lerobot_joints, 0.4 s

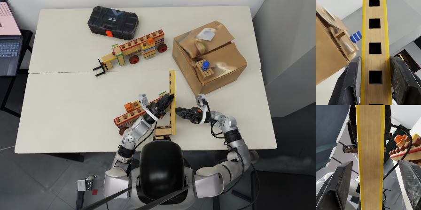R joints -34 -53 24 11 95 46 62, 271 -70 180, 12 95 27, 51 17 -84, 55. L joints -27 6 -15 -22 -81 25 10, 325 -43 225, 67 -69 26, -52 -19 83, 31. Camera 14 3 1034, 32 0 -95, -2 -100 -1
{"right_j1.pos": -34.2, "right_j2.pos": -53.0, "right_j3.pos": 24.1, "right_j4.pos": 11.2, "right_j5.pos": 95.0, "right_j6.pos": 46.2, "right_j7.pos": 62.5, "right_grip.pos": 67, "left_j1.pos": -27.1, "left_j2.pos": 6.5, "left_j3.pos": -14.6, "left_j4.pos": -21.6, "left_j5.pos": -80.7, "left_j6.pos": 24.8, "left_j7.pos": 9.7, "left_grip.pos": 38}

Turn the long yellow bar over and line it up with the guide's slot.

{"right_j1.pos": -34.8, "right_j2.pos": -50.5, "right_j3.pos": 22.3, "right_j4.pos": 8.5, "right_j5.pos": 97.3, "right_j6.pos": 47.3, "right_j7.pos": 56.7, "right_grip.pos": 68, "left_j1.pos": -27.1, "left_j2.pos": 6.5, "left_j3.pos": -14.6, "left_j4.pos": -21.6, "left_j5.pos": -80.7, "left_j6.pos": 24.8, "left_j7.pos": 9.7, "left_grip.pos": 0}
